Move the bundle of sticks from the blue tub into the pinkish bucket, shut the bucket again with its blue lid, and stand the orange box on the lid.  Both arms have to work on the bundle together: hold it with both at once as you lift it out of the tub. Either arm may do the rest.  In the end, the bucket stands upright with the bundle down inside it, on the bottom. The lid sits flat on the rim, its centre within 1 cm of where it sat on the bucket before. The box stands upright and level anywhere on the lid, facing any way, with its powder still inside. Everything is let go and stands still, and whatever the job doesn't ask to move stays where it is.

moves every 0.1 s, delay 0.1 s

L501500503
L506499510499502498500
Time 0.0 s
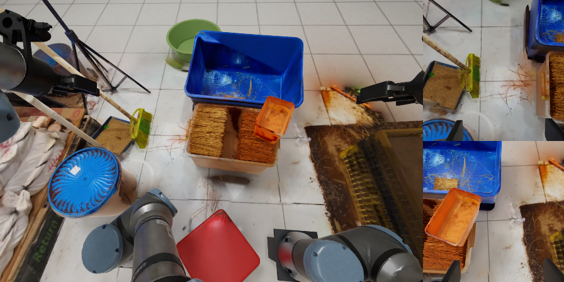C563 R599589321506588547600498491087 L411591334502589546600500496087

L513498522497504497500
L524497537495507495500
L537498554492510493500
L554502570490512492500
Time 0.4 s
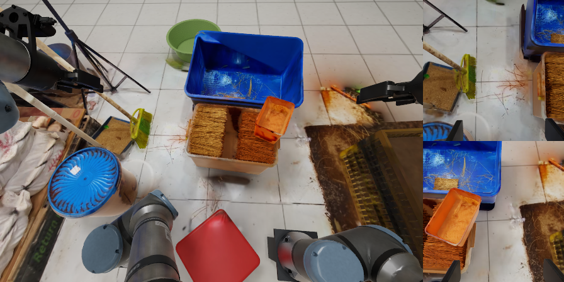C563 R599589321506588547600498491087 L415591340507590543600496492087

L574510584487514492500
L598521594485516493500
L583520574488513495500
L604531576487513496500
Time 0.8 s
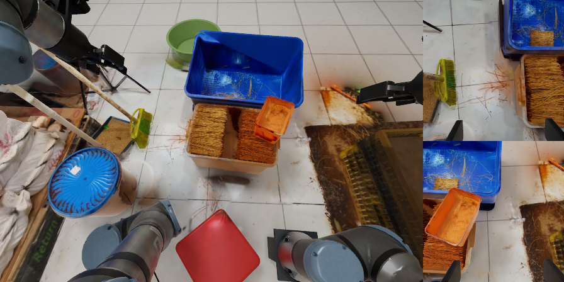C563 R599589321506588547600498491087 L433593360518593532597488481087

L627543574486514498500
L606537557489511498500
L632550555487513500500
L601539537490510500500
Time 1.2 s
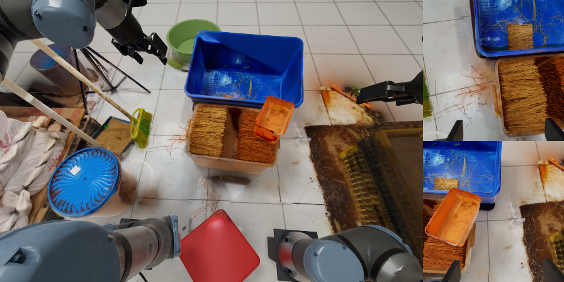C563 R599589321506588547600498491087 L459602375522595520595484473087

L628554533489511502500
L599542522492509502500
L628558516490510503500
L600546509493508502500
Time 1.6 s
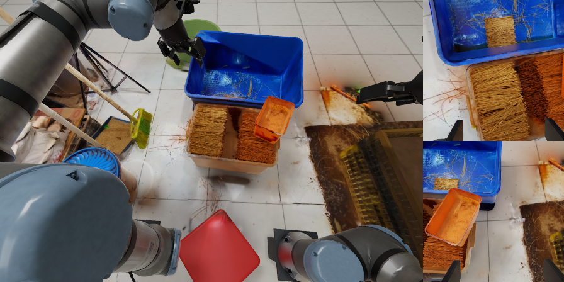C563 R599589321506588547600498491087 L486613383522597510592482466087

L626561501492510504500
L597547498494507503500
L617560489493509504500
L589546489495506503500
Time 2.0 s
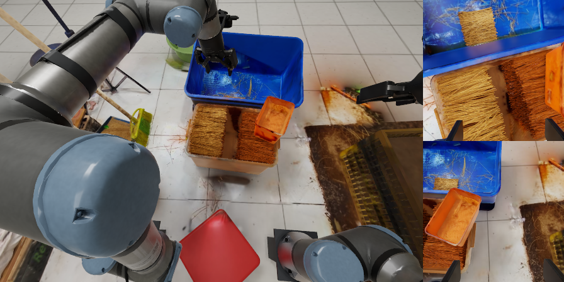C563 R599589321506588547600498491087 L512626383520598502590482461087

L603556480494507504500
L606560473494508505500
L585549476496506504500
L579547474496506504500
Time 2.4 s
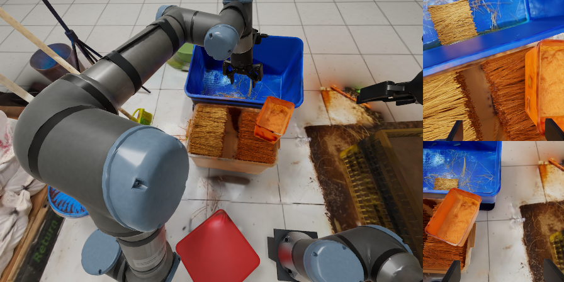C563 R599589321506588547600498491087 L537639378517599496588483456087

L560536478497505503500
L541525484498503502500
L526516490
L514508495
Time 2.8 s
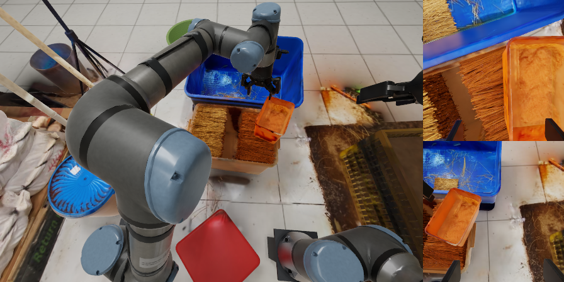C563 R599589321506588547600498491087 L550647373514599493587484453087

L507504498
L503502500
L502501500
hold
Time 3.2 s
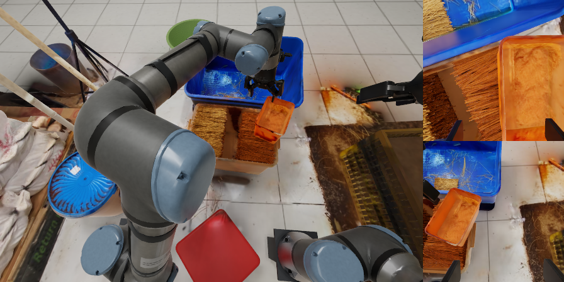C563 R599589321506588547600498491087 L551648373514599493587484453087

hold
hold
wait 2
L500506500500500500460
L501511499500500500460
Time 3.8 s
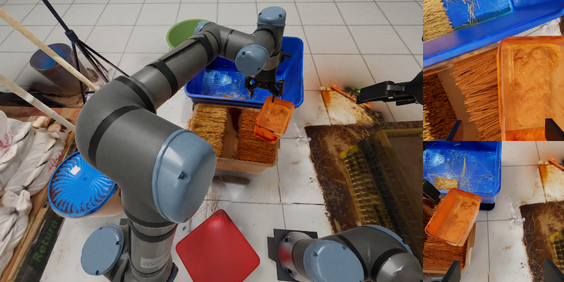C563 R599589321506588547600498491087 L552648373514599493587484453087

L502517498500500500460
L503522496
L504524496500499500473
L504524496500499500489
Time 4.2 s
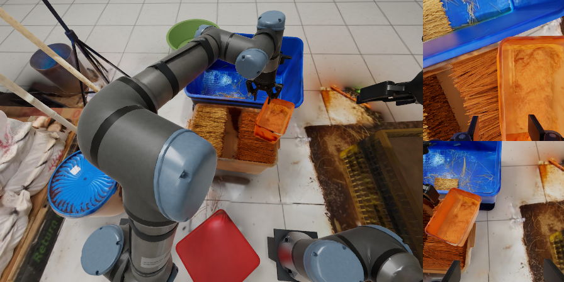C563 R599589321506588547600498491087 L552652372514599493587484453047

L503520496
L502518496
L502517496
L502517497
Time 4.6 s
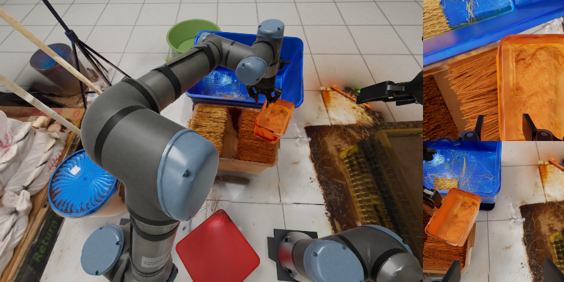C563 R599589321506588547600498491087 L553657372514599494587484454045

L502516497
L502515497
L502514497
L502513497
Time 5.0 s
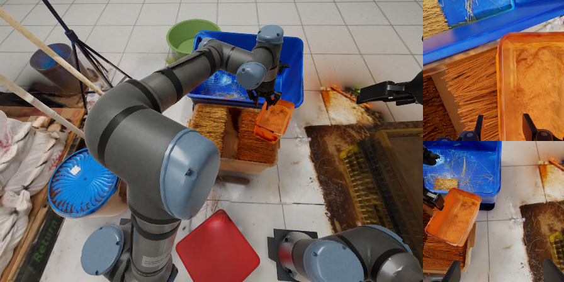C563 R599589321506588547600498491087 L554660371514599494587484454045

L501512497
L501511498
L501510498
L501510498500499501500
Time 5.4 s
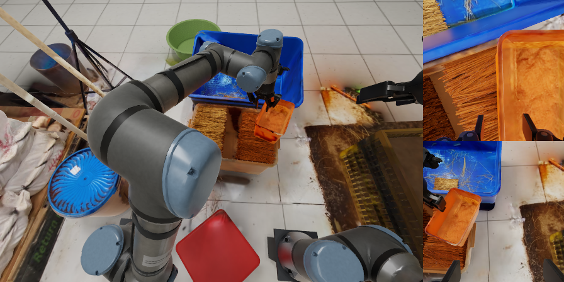C563 R599589321506588547600498491087 L554663371514599494587484454045

L501509498
L501508498
L500507498
L500507498
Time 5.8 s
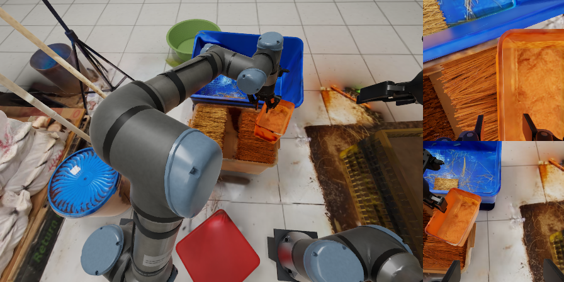C563 R599589321506588547600498491087 L555664371514599494588485454045

L500506498
L500506498
L500505498
L500505498
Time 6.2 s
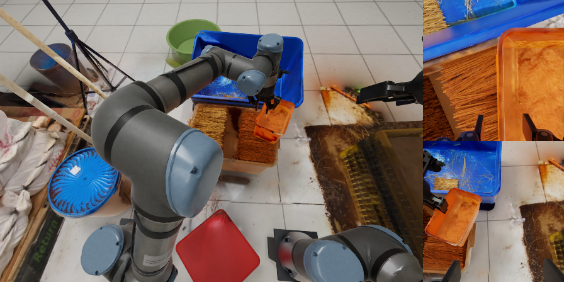C563 R599589321506588547600498491087 L555666371514599494588485455045

L500505498
L500505498
L500506498
L500506499
